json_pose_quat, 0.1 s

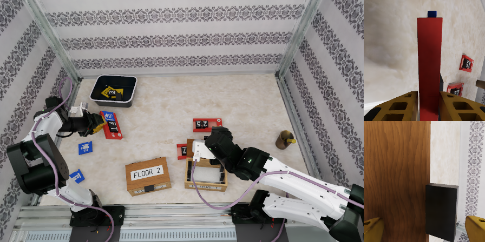R 221 -146 176, 76 17 -63, 65 -4 76, 71. L 339 309 133, 43 -62 -66, 22 -64 74, 16. Camera -167 -41 893, 56 2 -83, -1 -100 -3
{"right": {"position": [0.221, -0.146, 0.176], "rotation": [0.237, 0.627, 0.650, 0.358], "gripper": 0.071}, "left": {"position": [0.339, 0.309, 0.133], "rotation": [0.380, 0.891, 0.191, 0.158], "gripper": 0.016}}

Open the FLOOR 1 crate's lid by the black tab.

{"right": {"position": [0.226, -0.126, 0.195], "rotation": [0.207, 0.619, 0.646, 0.396], "gripper": 0.070}, "left": {"gripper": 0.000}}
